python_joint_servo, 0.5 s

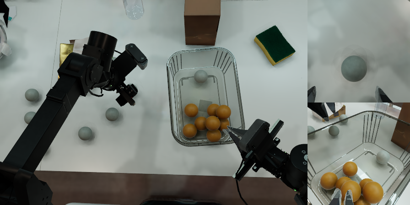R joints 22 60 20 15 -25 -13, 268 -113 135, 60 71 -37, 77 -64 2, 6. L joints -16 109 90 -54 7 34, 403 166 86, 19 -20 -96, -76 -65 -1, 58. Camera 150 9 845, 25 9 -96, 3 -100 -8
right.servo_j([0.379, 1.041, 0.344, 0.255, -0.437, -0.231])
right.gripper.move(0.006)
left.servo_j([-0.273, 1.908, 1.569, -0.950, 0.124, 0.585])
left.gripper.move(0.058)

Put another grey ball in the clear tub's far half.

right.servo_j([0.381, 1.046, 0.327, 0.206, -0.413, -0.230])
left.servo_j([-0.273, 1.918, 1.571, -0.958, 0.136, 0.581])
